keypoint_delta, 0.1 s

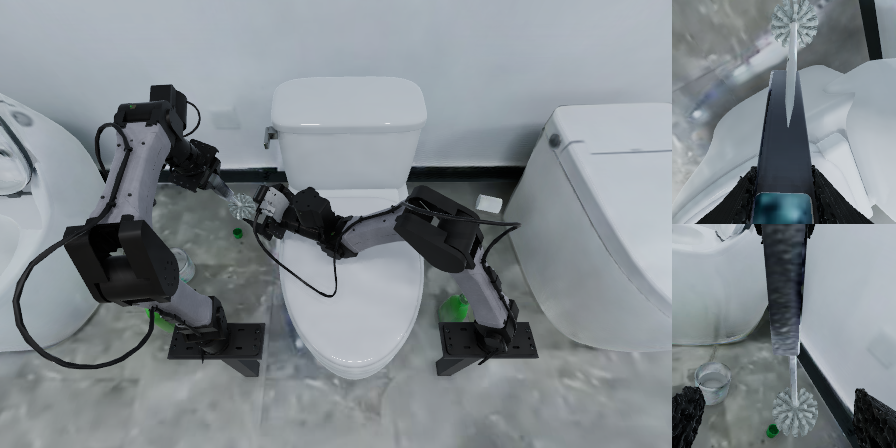R -195 702 481, -88 16 45, 40 -27 87, 80. L -280 630 499, 13 96 26, 41 -29 86, 26. Camera 1228, 0 85 52, 100 0 0

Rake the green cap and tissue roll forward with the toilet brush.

R494491500494486493497479500 L500506501490508473512492518
